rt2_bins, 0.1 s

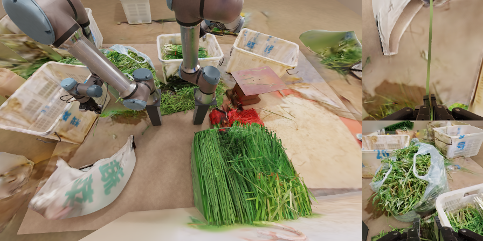R 390 -67 585, 13 73 -68, 98 -17 0, 25. L -56 622 309, 0 0 -100, -2 100 0, 4. Camera -593 19 1147, 47 -4 -88, -4 -100 3

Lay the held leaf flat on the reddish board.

0 130 141 128 128 129 128 165 134 125 150 128 128 117 255
